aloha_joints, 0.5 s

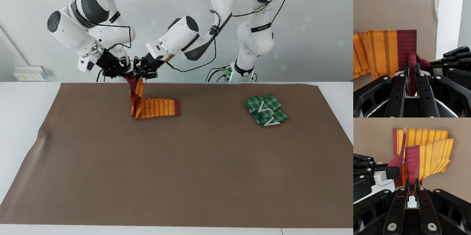R joints 18 -26 -15 -134 23 97 -10, 361 -272 249, -21 47 -86, 13 -85 -50, 12. L joints -70 7 7 -111 -47 157 -23, 372 -228 247, 11 -72 -69, -2 -69 72, 12. Camera 1052 -40 879, -59 0 -81, -1 100 1
[-1.214, 0.130, 0.130, -1.944, -0.812, 2.734, -0.396, 0.13, 0.316, -0.456, -0.261, -2.331, 0.394, 1.699, -0.171, 0.13]

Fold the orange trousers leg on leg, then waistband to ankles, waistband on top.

[-1.189, -0.015, 0.128, -2.209, -1.012, 2.791, -0.133, 0.01, 0.371, -0.412, -0.103, -2.369, 0.391, 1.849, -0.010, 0.00]
